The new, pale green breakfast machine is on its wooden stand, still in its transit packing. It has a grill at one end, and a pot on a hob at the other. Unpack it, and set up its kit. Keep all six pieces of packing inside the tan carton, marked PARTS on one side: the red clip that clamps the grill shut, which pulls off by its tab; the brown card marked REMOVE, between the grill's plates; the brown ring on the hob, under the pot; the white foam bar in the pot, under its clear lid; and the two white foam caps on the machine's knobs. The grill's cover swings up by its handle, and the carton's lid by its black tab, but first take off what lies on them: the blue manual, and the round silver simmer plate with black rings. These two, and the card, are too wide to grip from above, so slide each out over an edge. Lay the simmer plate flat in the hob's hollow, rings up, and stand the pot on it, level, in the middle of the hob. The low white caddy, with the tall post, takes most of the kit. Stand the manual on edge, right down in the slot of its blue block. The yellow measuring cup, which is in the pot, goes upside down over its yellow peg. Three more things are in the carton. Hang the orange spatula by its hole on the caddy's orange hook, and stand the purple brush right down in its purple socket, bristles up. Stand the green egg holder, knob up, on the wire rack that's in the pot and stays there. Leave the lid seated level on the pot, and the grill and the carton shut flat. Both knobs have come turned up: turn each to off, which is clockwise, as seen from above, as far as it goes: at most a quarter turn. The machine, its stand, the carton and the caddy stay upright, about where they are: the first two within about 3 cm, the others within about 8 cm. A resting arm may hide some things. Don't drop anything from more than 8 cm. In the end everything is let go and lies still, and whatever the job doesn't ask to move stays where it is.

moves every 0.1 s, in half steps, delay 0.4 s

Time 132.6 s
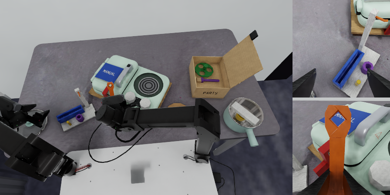C560 R457675345467547581594510533018 L387668331531562572592500461071

R449506487510486497490
R449502487510490501490
R445506489510492503490
R445512487508492503490
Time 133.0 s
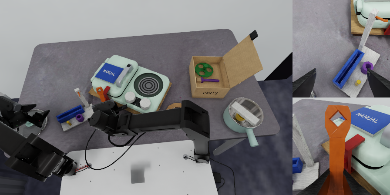C560 R447679342459543581590504543018 L387668331531562572592500461071

R455506490508494503490
R467498493506496503490
R472500499506498503490
R477502506506500505490
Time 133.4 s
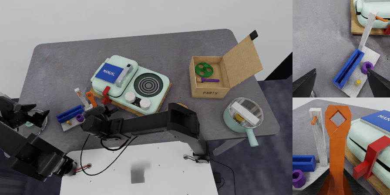C560 R436682339454539580587501550018 L387668331531562572592500461071

R481504508504502504490
R483500508
R483498508504502504490
R485502509
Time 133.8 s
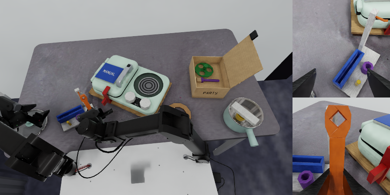C560 R432684339453537580586500551018 L387668331531562572592500461071

R485502509
R489498507504500504490
R493496505
R496496504
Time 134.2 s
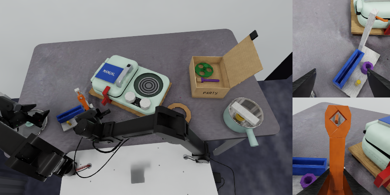C560 R428685339453536580586500551018 L387668331531562572592500461071

hold
hold
hold
hold
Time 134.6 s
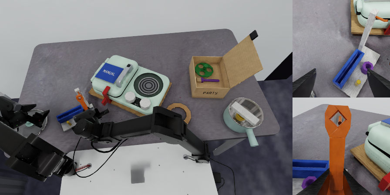C560 R427685340452535580586501551018 L387668331531562572592500461071

hold
hold
hold
hold
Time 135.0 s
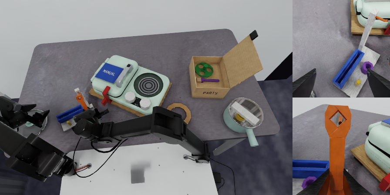C560 R427685340452534581586501551018 L387668331531562572592500461071

R499510508498500498490
R497518514496498498490
R492516517
R487510515
R483504512502496504490
